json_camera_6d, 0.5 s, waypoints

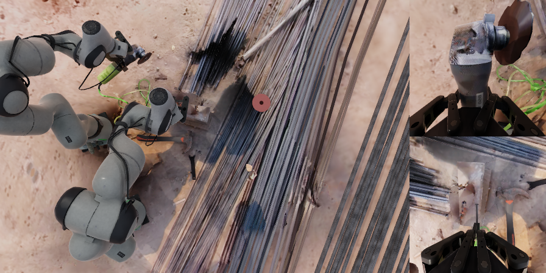R -163 -127 1191, 1 7 100, -15 99 -6, 4. L -444 -386 1244, -1 11 99, 61 79 -8, 66. Camera 1305, 1 -7 -100
{"right": {"position": [-0.163, -0.127, 1.191], "rotation": [0.989, 0.149, -0.021, -0.150, 0.987, -0.064], "gripper": 0.004}, "left": {"position": [-0.444, -0.386, 1.244], "rotation": [0.796, -0.601, 0.075, 0.606, 0.791, -0.084], "gripper": 0.066}}

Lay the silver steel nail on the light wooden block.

{"right": {"position": [-0.162, -0.155, 1.227], "rotation": [0.974, 0.225, -0.016, -0.226, 0.971, -0.075], "gripper": 0.000}, "left": {"position": [-0.557, -0.429, 1.240], "rotation": [0.316, -0.946, 0.075, 0.949, 0.316, -0.014], "gripper": 0.025}}
